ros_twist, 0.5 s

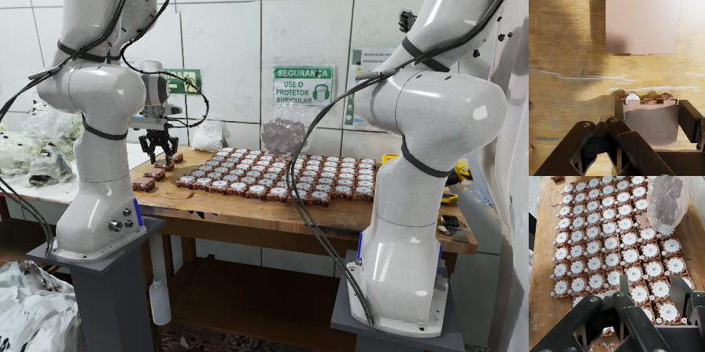R 603 -253 331, -13 70 -70, 97 -8 -25, 45. L 425 466 35, 1 1 -100, -9 100 1, 56. Camera -654 -278 450, 89 29 -35, 31 -95 0

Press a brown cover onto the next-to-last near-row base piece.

right_twist: {linear: {x: 0.000, y: 0.000, z: 0.000}, angular: {x: 0.00, y: 0.00, z: 0.00}}
right_gripper: {position: 0.045}
left_twist: {linear: {x: 0.000, y: -0.001, z: 0.001}, angular: {x: 0.01, y: -0.01, z: -0.01}}
left_gripper: {position: 0.088}
